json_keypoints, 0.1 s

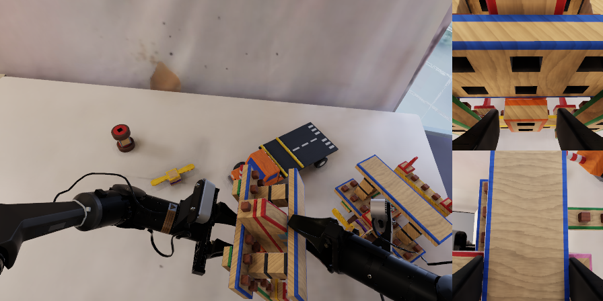R 223 -139 238, 50 79 -36, 0 -42 -91, 63. L 222 -36 180, 0 -94 -34, -100 0 0, 47. Camera 2 -36 733, 60 8 -79, 13 -99 0
{"right": {"points": [163.2, -233.3, 281.6, 223.1, -121.4, 275.7, 223.0, -156.3, 200.2]}, "left": {"points": [222.2, 76.7, 220.3, 188.2, -36.1, 180.1, 254.9, -36.5, 180.0]}}

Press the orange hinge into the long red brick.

{"right": {"points": [163.5, -233.4, 281.6, 223.2, -130.1, 257.1, 223.2, -148.0, 218.5]}, "left": {"points": [222.2, 76.4, 220.4, 188.6, -36.5, 180.0, 254.9, -36.8, 180.0]}}
